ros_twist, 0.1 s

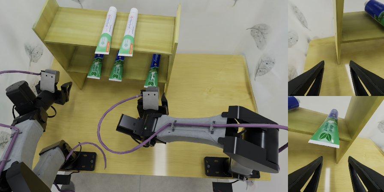R 241 -18 150, 92 -16 -35, -9 -97 22, 55. L 287 360 147, 86 -16 -48, -20 -98 -4, 55. Camera -38 4 779, 40 4 -91, 4 -100 -2

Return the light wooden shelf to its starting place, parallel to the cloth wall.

right_twist: {linear: {x: 0.013, y: -0.071, z: -0.087}, angular: {x: 0.15, y: -0.09, z: 0.04}}
right_gripper: {position: 0.056}
left_twist: {linear: {x: -0.009, y: 0.004, z: 0.005}, angular: {x: 0.06, y: 0.10, z: -0.07}}
left_gripper: {position: 0.056}
